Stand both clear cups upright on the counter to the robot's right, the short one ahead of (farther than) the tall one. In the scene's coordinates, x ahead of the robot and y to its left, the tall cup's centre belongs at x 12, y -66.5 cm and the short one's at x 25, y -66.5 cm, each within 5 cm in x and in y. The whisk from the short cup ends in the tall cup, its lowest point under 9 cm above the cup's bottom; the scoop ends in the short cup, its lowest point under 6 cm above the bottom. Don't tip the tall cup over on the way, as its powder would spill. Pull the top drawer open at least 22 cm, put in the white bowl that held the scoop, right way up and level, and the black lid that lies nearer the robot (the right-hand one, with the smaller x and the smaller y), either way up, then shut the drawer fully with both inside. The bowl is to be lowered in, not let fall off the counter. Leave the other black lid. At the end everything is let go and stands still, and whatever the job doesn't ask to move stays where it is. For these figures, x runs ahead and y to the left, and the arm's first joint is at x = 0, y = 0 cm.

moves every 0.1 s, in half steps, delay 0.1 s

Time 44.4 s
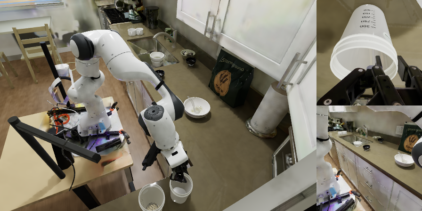C543 R527677330536591480540504592030e435576428

R499486501
R499474501
R497450503501502501506
R496430504501502501506
R492428506503502503507
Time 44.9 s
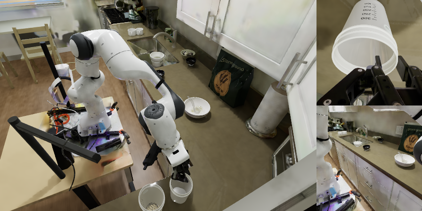C543 R528672329537590480539505592036e434575428

R487436507
R486460509504502504500
R486482509503504506500
R487498507503504506500
R489504509502504507500
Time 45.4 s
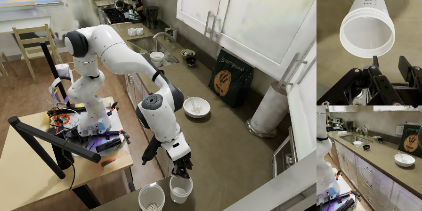C543 R528663329539590480539504592037e430573429

R490504507503504506500
R490504507503504506500
R490502504501504504500
R492502503
R494500503
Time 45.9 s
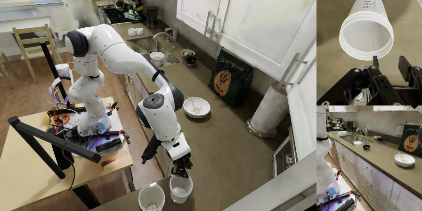C543 R527664330536591480540504592037e430573429

R497500503
hold
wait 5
R500500506e497498503
R506502514e497498503
R513502530501500501500e496496507
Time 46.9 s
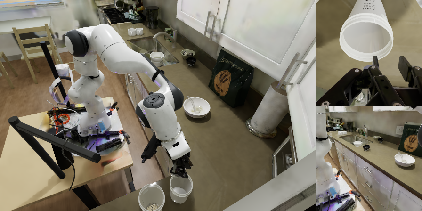C543 R527664330536591480540504591037e430573430

R523504548503502503500e496496510
R534506569504504504500e495494514
R542508589506504503500e493492518
R545508605507506504500e489490523
R547508618507506504500e486488526
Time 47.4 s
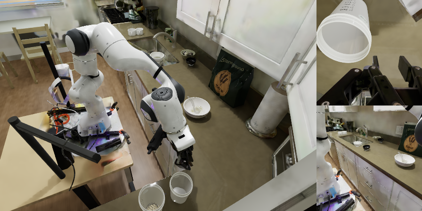C543 R532665340533593482542503591037e430572432

R546508631506508506500e482488527
R546506642504508504500e481486529
R542506652501508504500e476486530
R539504661501508504500e474484530
R533502666500508503500e471484530
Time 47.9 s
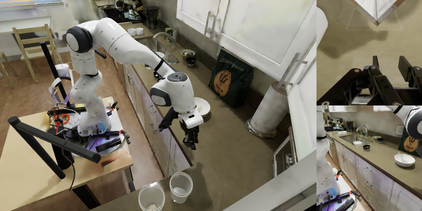C543 R541667366528594482546503589037e427570438

R528500669499510501500e468484530
R521500671496510499500e465484530
R514498672496510496500e464486529
R508496672494508494500e462486527
R502494670494508492500e461486526
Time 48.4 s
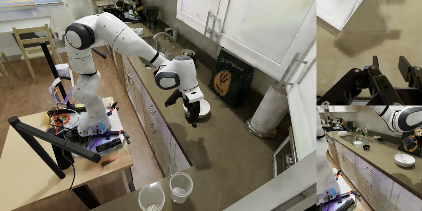C543 R547667398526594478550506586037e423567444

R497492667494506489500e459488522
R491492661493506487500e461488520
R487492654494504486500e459490519
R482490647494504483500e461490518
R479490636495504482500e461492515
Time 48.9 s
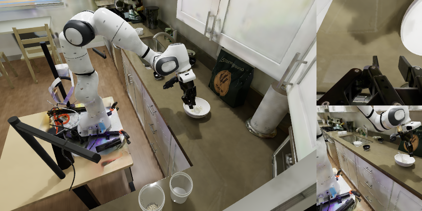C543 R547666432533590471554507584037e416565448

R476490628495502482500e463492512
R476490616497502483500e466494509
R476490608500500483500e469494509
R477490595501500484500e472496506
R479492580500500486500e476496505
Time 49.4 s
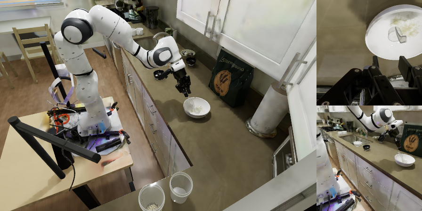C543 R543665453542585469555504584037e410564450

R481494565500500489500e480498503
R485496553501500490500e486498503
R489498537500500494500e490498504
R495498523e494500503
R499500513
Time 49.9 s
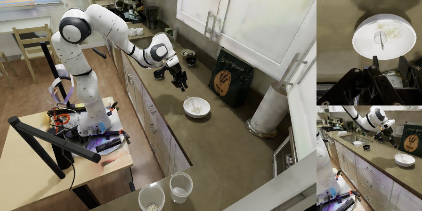C543 R540663463548582468555500584037e407564451

R500500508
R499500507
R499500507
R500500506
R500500506
hold
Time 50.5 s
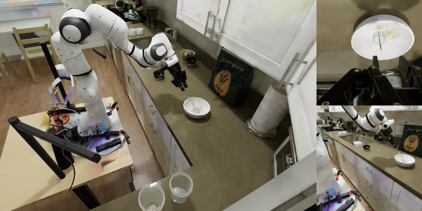C543 R540663464548582468555500584037e407564451

hold
hold
hold
hold
hold
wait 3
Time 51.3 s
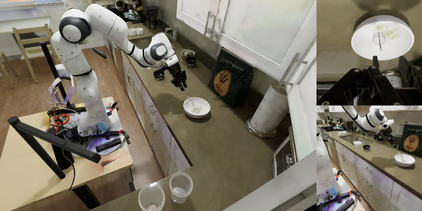C543 R540663464548582468555500583037e408564451

hold
R510514493501494499500
R517530486501486499500
R528554474501478499500
R536578466501472501500
R531574468500474503500
R531572474500480503500
R532566484499486501500
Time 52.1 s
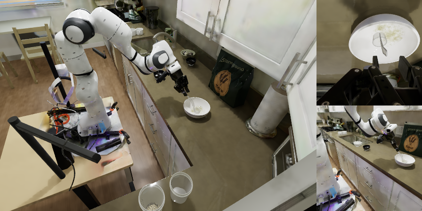C543 R545672458551582473547499588037e413565451

R534554491499490501500
R535546492500492500500
R531532497
R524520498
R518512501
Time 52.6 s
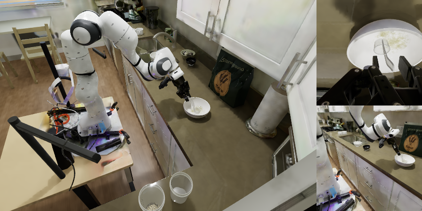C543 R548679457550582474544501590037e419566452

R514508503
R513506501500498497462
R510508501500498497462
R510508501501498499464
R506508503501498499474
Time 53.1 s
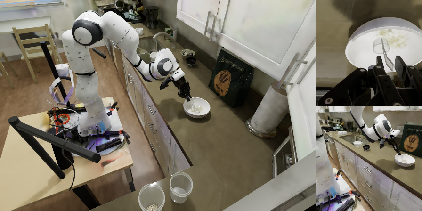C543 R549679457551582475544500590021e421567452

R503504503500498500483
R501502504500500500492
hold
hold
hold
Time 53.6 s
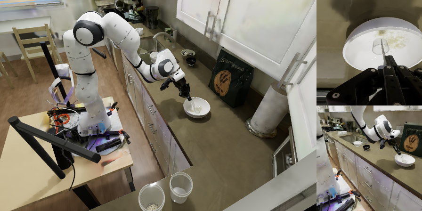C543 R550680457552582476543500590002e422567452

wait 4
R497486497
R497472497
R497440497
R496412499
R493390499
R487382499
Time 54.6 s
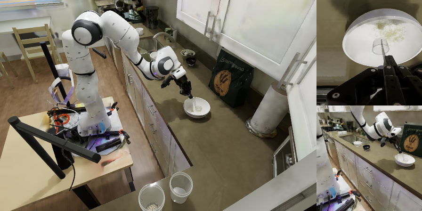C543 R551674457552582476545498589002e420566451

R483400500497496503497
R483420500497494503497
R483452500496494504497
R486476500496496504497
R487490502497496506497
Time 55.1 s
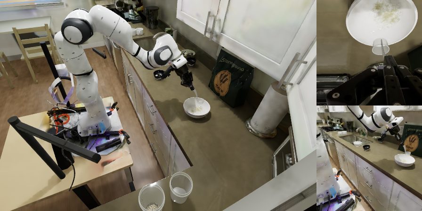C543 R551658457553581475545498589002e411564450

R489496503499496504497
R489496503499496504497
R490494502499496504497
R490494502
R492494500
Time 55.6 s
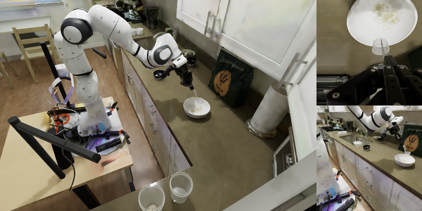C543 R550658457552582476544499590002e410564450

R494494497
R496498496
R497500494
R497504497
R497504497
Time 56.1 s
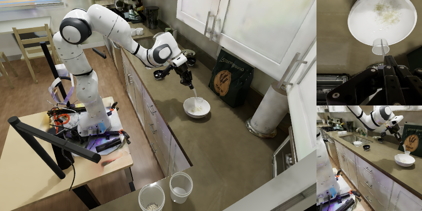C543 R550657457552582475543500590002e409564450

R497504500
hold
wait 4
R505498489500504500497e503500500
R516490452500512503497e513502498
R532480395500526506497e528504497
